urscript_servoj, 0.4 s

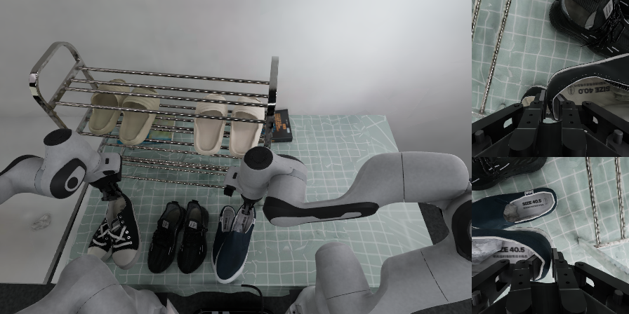R joints 98 -51 -64 -155 -54 118 -39, 308 -81 199, 6 4 -100, 94 -35 5, 8. L joints -47 -47 64 -153 41 119 20, 362 389 206, -1 -10 -99, -99 -16 2, 9. Camera -84 -36 1091, 55 0 -83, -2 -100 -1
servoj([1.7168, -0.8954, -1.1174, -2.7139, -0.9493, 2.0651, -0.6852]) # right
rq_move(230) # right
servoj([-0.8134, -0.8127, 1.1160, -2.6687, 0.7161, 2.0819, 0.3423]) # left
rq_move(229) # left

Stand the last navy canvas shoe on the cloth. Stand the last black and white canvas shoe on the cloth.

servoj([1.7859, -0.8784, -1.3065, -2.7118, -1.1206, 2.1622, -0.9186]) # right
rq_move(254) # right
servoj([-1.0161, -0.7140, 1.3314, -2.6567, 0.7736, 2.2638, 0.5373]) # left
rq_move(254) # left
